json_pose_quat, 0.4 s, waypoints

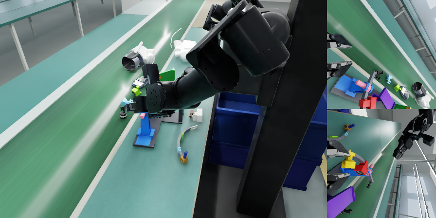R 242 -25 205, 46 85 -25, 88 -47 1, 34. L 358 301 272, 71 -42 -57, -66 -69 -30, 28. Camera 52 989 788, 21 -79 -57, -97 -26 0
{"right": {"position": [0.242, -0.025, 0.205], "rotation": [0.314, -0.676, -0.409, -0.527], "gripper": 0.034}, "left": {"position": [0.358, 0.301, 0.272], "rotation": [0.038, 0.794, -0.391, 0.464], "gripper": 0.028}}

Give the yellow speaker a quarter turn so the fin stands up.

{"right": {"position": [0.231, -0.027, 0.195], "rotation": [0.314, -0.692, -0.368, -0.536]}, "left": {"position": [0.358, 0.300, 0.271], "rotation": [0.039, 0.793, -0.392, 0.464]}}
